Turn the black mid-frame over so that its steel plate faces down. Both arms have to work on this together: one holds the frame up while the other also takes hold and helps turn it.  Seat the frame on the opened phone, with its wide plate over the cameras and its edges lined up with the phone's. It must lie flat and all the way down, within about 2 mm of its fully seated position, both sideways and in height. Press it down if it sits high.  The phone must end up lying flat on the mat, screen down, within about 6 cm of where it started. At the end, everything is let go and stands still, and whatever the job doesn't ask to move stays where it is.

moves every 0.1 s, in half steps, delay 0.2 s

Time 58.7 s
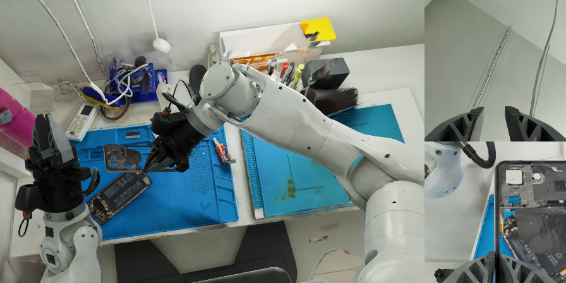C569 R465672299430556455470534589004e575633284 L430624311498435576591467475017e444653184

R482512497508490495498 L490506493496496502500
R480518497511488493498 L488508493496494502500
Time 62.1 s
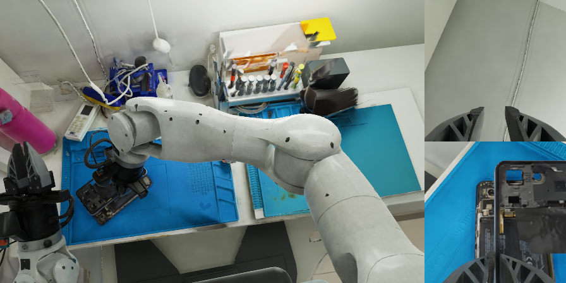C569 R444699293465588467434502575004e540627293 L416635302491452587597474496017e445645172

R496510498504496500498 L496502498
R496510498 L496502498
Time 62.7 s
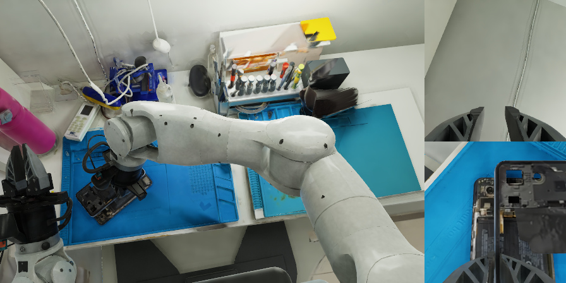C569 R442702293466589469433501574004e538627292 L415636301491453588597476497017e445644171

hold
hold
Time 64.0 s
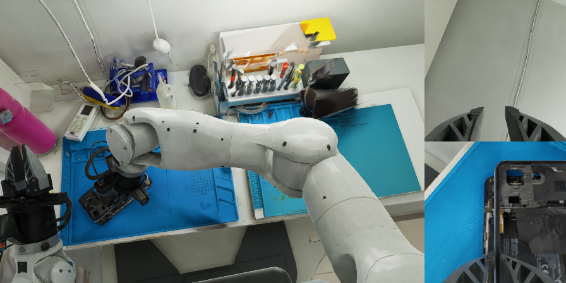C569 R444703290467589469433501574004e540629292 L415636301491454588597475497017e445644171

R506506494
R506508496
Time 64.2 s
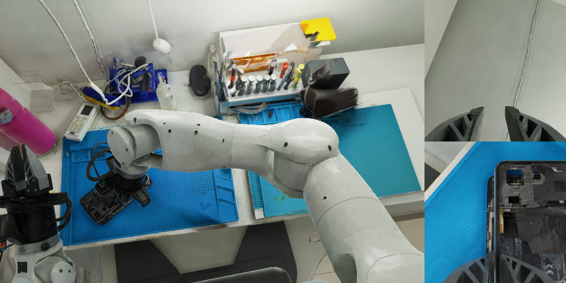C569 R445704289467589469433501574004e540629292 L415636301491454588597475497017e445644171

R506508496500502500498
R504508496
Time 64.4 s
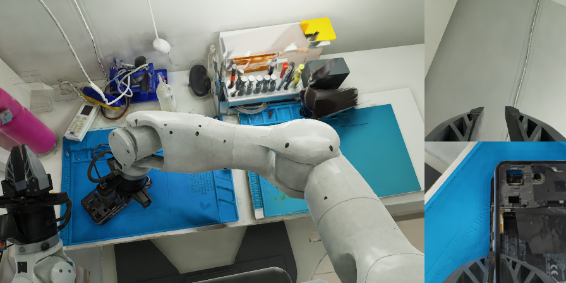C569 R445704289467589469433501574004e541629291 L415636301491454588597475497017e445644171

R504508496
R502508498
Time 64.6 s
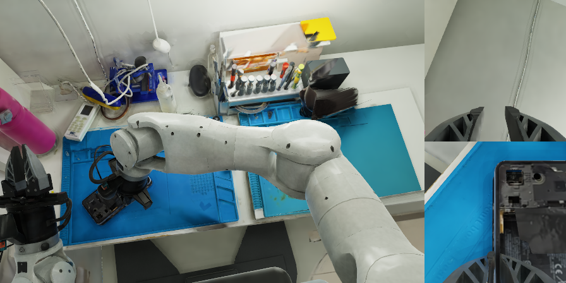C569 R446705288467589469434501575004e541630291 L415636301491454588597475497017e445644171

R502508498
R502506500
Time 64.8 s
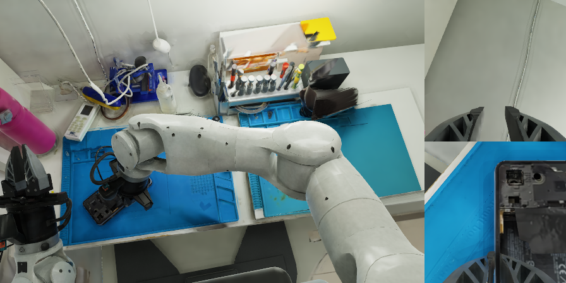C569 R446706288467589469434501575004e542630291 L415636301491454588597475497017e445644171

R500506500
R500508502
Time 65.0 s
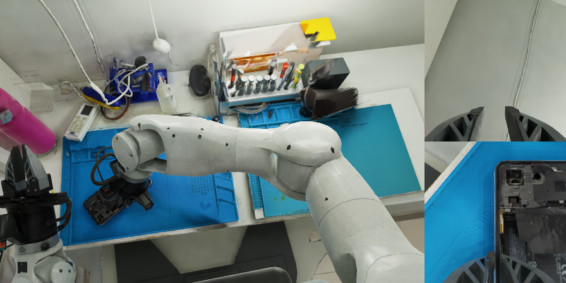C569 R446706288467589469434501575004e542631291 L415636301491454588597475497017e445644171

R500508500
R502506500
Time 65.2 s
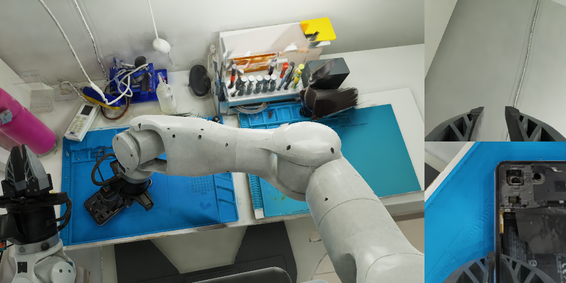C569 R446707288467589469434501575004e542631291 L415636301491454588597475497017e445644171

R502506500
R502508500
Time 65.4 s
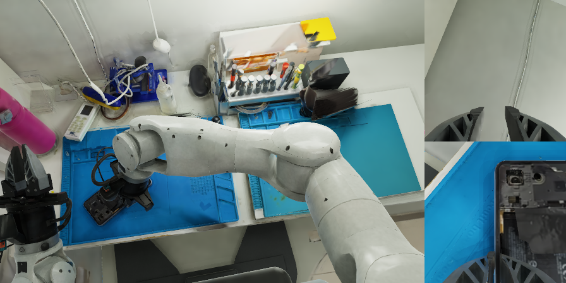C569 R446707288467589469434501575004e542631291 L415636301491454588597475497017e445644171

R502510500
R500508500
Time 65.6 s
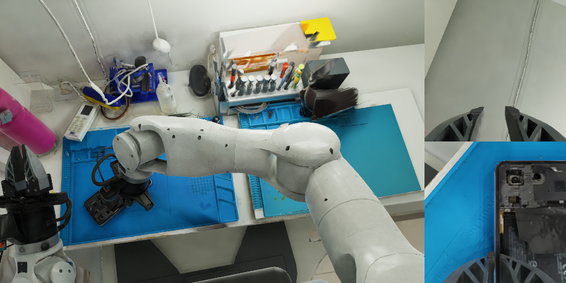C569 R446708288467589469434501575004e542631290 L415636301491454588597475497017e445644171

R500500500
R500500500
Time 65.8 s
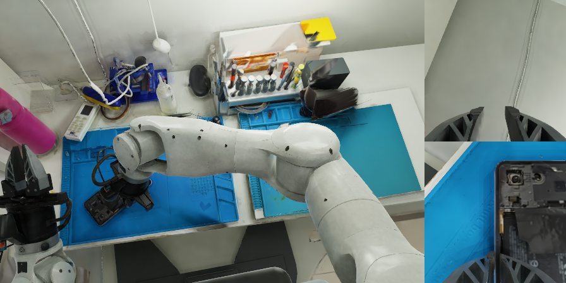C569 R446708288467589469434501575004e541631290 L415636301491454588597475497017e445644171

hold
hold
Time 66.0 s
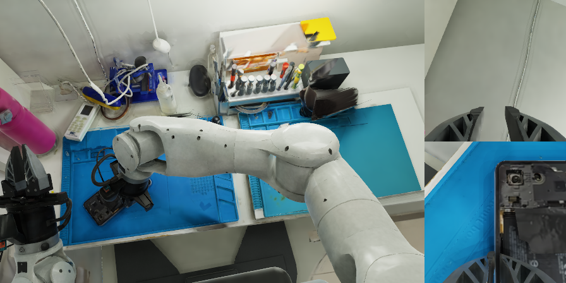C569 R446708288467589469434501575004e541631290 L415636301491454588597475497017e445644171

R500500500500500500514
R500500500500500500510
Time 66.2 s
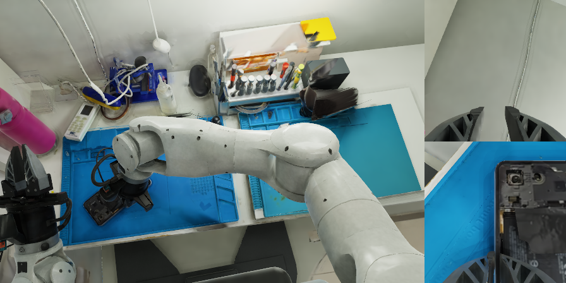C569 R446708288467589469434501575004e541631290 L415636301491454588597475497017e445644171

R500500500500500500506
R500502500
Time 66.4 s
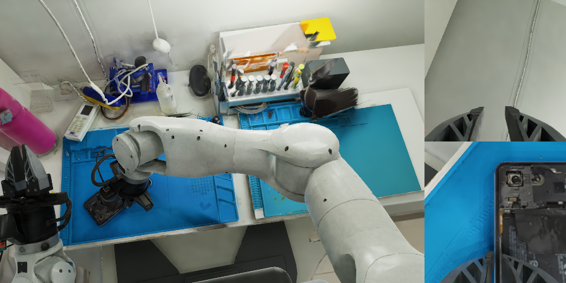C569 R446708288467589469434501575010e541631290 L415636301491454588597475497017e445644171

R500500500
R500500500
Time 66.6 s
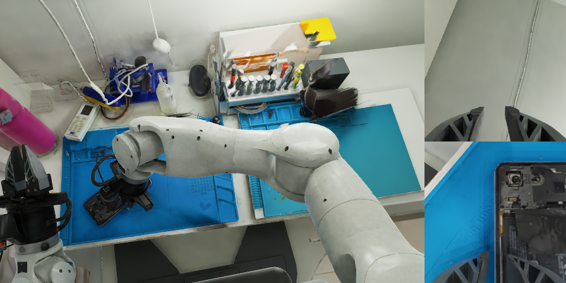C569 R446708288467589469434501575013e541631290 L415636301491454588597475497017e445644171

R500480500
R500460500
R503418508
R509390517
